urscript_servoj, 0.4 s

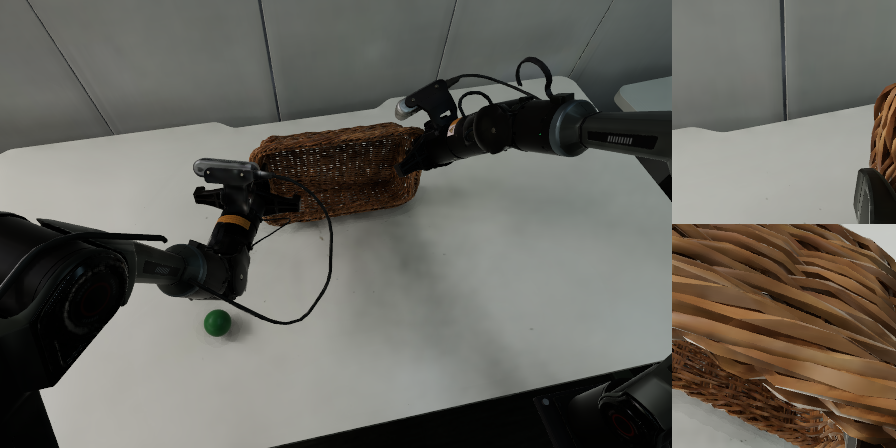R joints 15 103 -63 6 15 -18, 446 -189 147, 58 20 -79, 39 -92 6, 15. L joints -33 120 -47 -18 -58 8, 452 88 151, 94 -28 -21, -29 -96 -2, 13. Camera 2 44 663, 53 -10 -84, -19 -98 0
servoj([0.2563, 1.8058, -1.1032, 0.1103, 0.2623, -0.3096]) # right
rq_move(216) # right
servoj([-0.5763, 2.0875, -0.8281, -0.3166, -1.0153, 0.1327]) # left
rq_move(222) # left

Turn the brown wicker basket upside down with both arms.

servoj([0.2560, 1.8041, -1.1094, 0.1083, 0.2771, -0.3191]) # right
rq_move(255) # right
servoj([-0.5765, 2.0939, -0.8257, -0.3144, -1.0067, 0.1721]) # left
rq_move(255) # left
